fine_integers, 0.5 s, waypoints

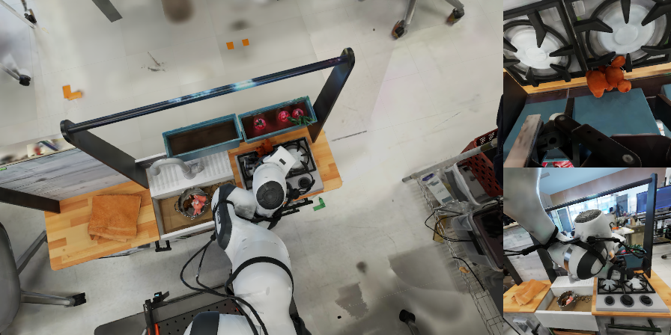R 719 -317 232, 51 -14 -85, 21 98 -4, 88. Camera 451 -199 1232, 24 -6 -97, -25 -97 0
71892,-31673,23179,2662,25739,-1271,8836

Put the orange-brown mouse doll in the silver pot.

75353,-31977,17419,3584,24499,-2189,8784
